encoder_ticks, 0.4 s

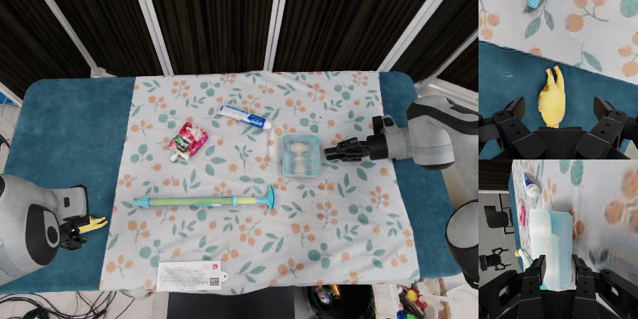R joints -34 51 12 -93 47 102 -97, 588 -301 47, -1 90 -44, -2 -44 -90, 33. L joints 14 -1 10 -160 -1 159 53, 351 407 77, 1 0 -100, -96 -29 -1, 85. Camera 232 -9 867, 37 -1 -93, 2 -100 2
1658,2625,2185,987,2585,3210,949,33,2204,2037,2165,232,2038,3862,2652,85

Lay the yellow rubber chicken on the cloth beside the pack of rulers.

1663,2601,2192,943,2607,3251,935,33,2228,2171,2154,276,1957,3938,2766,85
